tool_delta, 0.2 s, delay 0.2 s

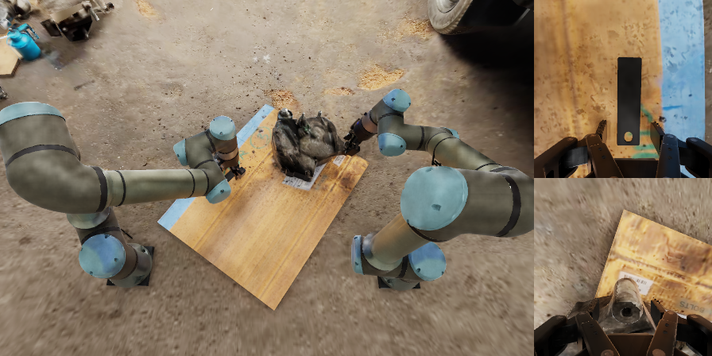R 324 1016 593, -27 96 4, -27 -3 -96, 69. L -124 1061 499, -1 100 0, -76 0 65, 58. Camera 1117, 1 91 41, 100 -1 0

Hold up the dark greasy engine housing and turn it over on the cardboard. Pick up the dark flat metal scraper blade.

R500500505500500500500 L501501504500500500500
